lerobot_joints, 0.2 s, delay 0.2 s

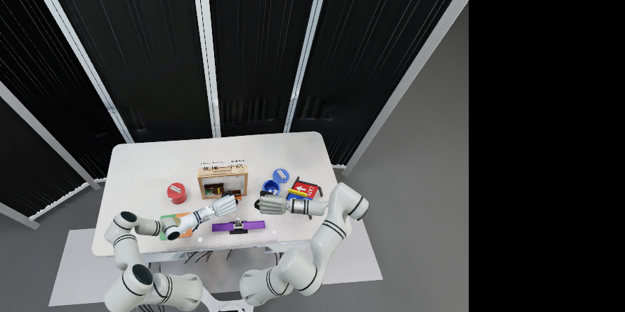R joints 54 -60 -21 -82 -123 84 -43, 350 -189 167, 49 13 -86, -16 99 5, 35, tips -17 94 113, -33 125 135, -29 87 77, -41 86 60, -60 81 54. L joints -56 -100 -11 -79 95 44 78, 405 -30 79, 54 -7 -84, -1 -100 8, 7, tips 14 97 103, 40 106 133, 36 84 80, 49 85 63, 64 81 53. Camera -121 -46 1233, 55 -2 -83, -6 -100 -1
{"right_j1.pos": 53.7, "right_j2.pos": -60.0, "right_j3.pos": -20.8, "right_j4.pos": -81.6, "right_j5.pos": -122.7, "right_j6.pos": 84.2, "right_j7.pos": -42.8, "right_grip.pos": 34, "right_thumb_x.pos": -17.1, "right_thumb_y.pos": 94.4, "right_thumb_z.pos": 113.1, "right_index_x.pos": -32.6, "right_index_y.pos": 124.7, "right_index_z.pos": 135.0, "right_middle_x.pos": -28.6, "right_middle_y.pos": 86.8, "right_middle_z.pos": 77.4, "right_ring_x.pos": -40.9, "right_ring_y.pos": 85.9, "right_ring_z.pos": 60.0, "right_little_x.pos": -59.8, "right_little_y.pos": 80.7, "right_little_z.pos": 54.4, "left_j1.pos": -56.4, "left_j2.pos": -99.6, "left_j3.pos": -10.9, "left_j4.pos": -79.1, "left_j5.pos": 94.7, "left_j6.pos": 43.8, "left_j7.pos": 77.6, "left_grip.pos": 7, "left_thumb_x.pos": 13.6, "left_thumb_y.pos": 97.4, "left_thumb_z.pos": 103.4, "left_index_x.pos": 39.8, "left_index_y.pos": 106.3, "left_index_z.pos": 133.5, "left_middle_x.pos": 35.5, "left_middle_y.pos": 84.2, "left_middle_z.pos": 80.4, "left_ring_x.pos": 48.5, "left_ring_y.pos": 85.3, "left_ring_z.pos": 63.3, "left_little_x.pos": 64.3, "left_little_y.pos": 81.2, "left_little_z.pos": 53.4}

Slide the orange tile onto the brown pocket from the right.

{"right_j1.pos": 52.9, "right_j2.pos": -60.3, "right_j3.pos": -21.4, "right_j4.pos": -77.8, "right_j5.pos": -125.5, "right_j6.pos": 86.2, "right_j7.pos": -44.6, "right_grip.pos": 38, "right_thumb_x.pos": -17.1, "right_thumb_y.pos": 94.4, "right_thumb_z.pos": 113.1, "right_index_x.pos": -32.6, "right_index_y.pos": 124.4, "right_index_z.pos": 135.0, "right_middle_x.pos": -28.6, "right_middle_y.pos": 86.8, "right_middle_z.pos": 77.4, "right_ring_x.pos": -40.9, "right_ring_y.pos": 85.9, "right_ring_z.pos": 60.0, "right_little_x.pos": -59.9, "right_little_y.pos": 80.7, "right_little_z.pos": 54.5, "left_j1.pos": -58.0, "left_j2.pos": -102.3, "left_j3.pos": -10.0, "left_j4.pos": -74.1, "left_j5.pos": 97.3, "left_j6.pos": 44.7, "left_j7.pos": 78.1, "left_grip.pos": 0, "left_thumb_x.pos": 13.8, "left_thumb_y.pos": 97.3, "left_thumb_z.pos": 103.9, "left_index_x.pos": 39.7, "left_index_y.pos": 105.8, "left_index_z.pos": 133.2, "left_middle_x.pos": 35.5, "left_middle_y.pos": 84.2, "left_middle_z.pos": 80.4, "left_ring_x.pos": 48.5, "left_ring_y.pos": 85.3, "left_ring_z.pos": 63.3, "left_little_x.pos": 64.2, "left_little_y.pos": 81.2, "left_little_z.pos": 53.3}
